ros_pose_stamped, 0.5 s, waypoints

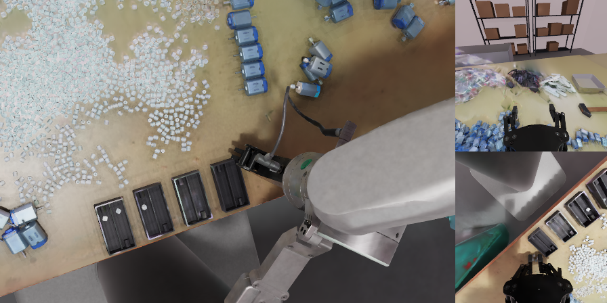R 202 -122 28, 0 0 -100, 69 73 0, 12. L 570 232 254, 96 -13 -26, -14 -99 -1, 70. Camera 346 94 694, -16 -26 -95, -27 -91 30
right_pose: {position: {x: 0.2019, y: -0.1223, z: 0.0284}, orientation: {x: -0.369, y: -0.929, z: 0.001, w: 0.001}}
right_gripper: {position: 0.0122}
left_pose: {position: {x: 0.5695, y: 0.2316, z: 0.2536}, orientation: {x: 0.791, y: -0.058, z: 0.607, w: 0.038}}
left_gripper: {position: 0.0700}

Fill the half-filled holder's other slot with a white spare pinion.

right_pose: {position: {x: 0.1994, y: -0.1228, z: 0.0132}, orientation: {x: -0.369, y: -0.929, z: 0.002, w: 0.004}}
